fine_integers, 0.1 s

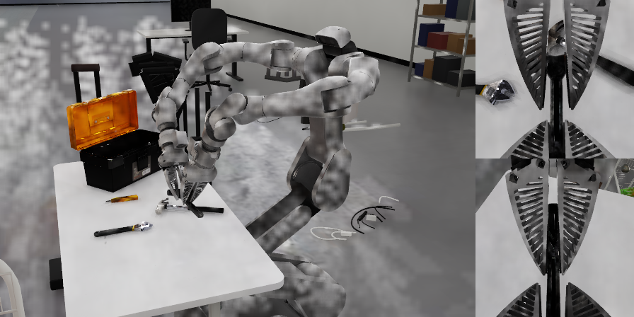R 309 -21 109, 12 71 -70, 98 0 17, 26. L 309 22 110, 16 -44 -88, -99 -1 -17, 14. Base. Camera 913 1469 824, -45 -82 -34, -88 48 0
30913,-2069,10910,-17402,-18742,-9060,2601,30905,2209,11040,19940,-20645,6457,1357,0,0,0

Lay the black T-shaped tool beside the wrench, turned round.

30954,-2055,10896,-17370,-18766,-9047,0,30961,2225,11050,19932,-20645,6452,0,-2,0,-1
